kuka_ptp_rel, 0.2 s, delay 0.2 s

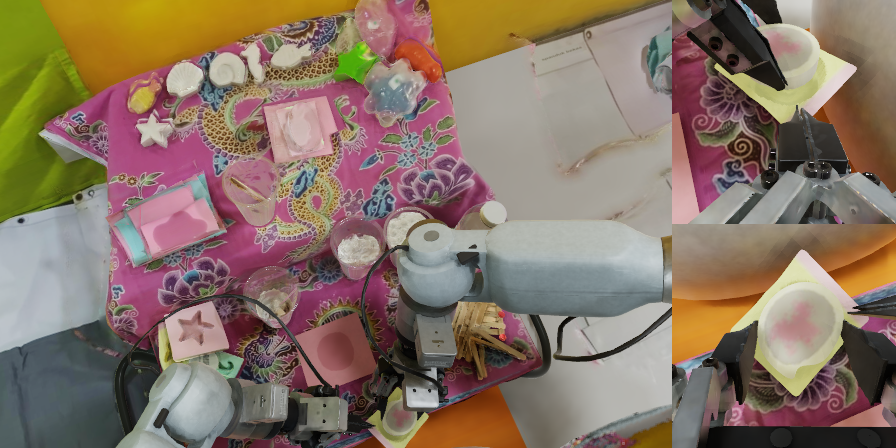R joints -12 50 -55 95 -13 20 -71, 237 -65 38, -42 25 -87, 35 93 10, 52. L joints 45 -54 20 -88 2 -4 65, 239 -17 27, -29 -72 -63, -92 38 -1, 0. Camera 136 75 1062, 38 -14 -91, -35 -94 0

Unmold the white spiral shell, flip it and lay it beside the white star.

R: PTP_REL {A1 2.54, A2 -3.11, A3 1.21, A4 3.67, A5 -1.21, A6 4.09, A7 2.25}
R: GRIP(40.5)
L: PTP_REL {A1 -0.18, A2 0.20, A3 -0.28, A4 -1.03, A5 -0.23, A6 1.01, A7 0.37}
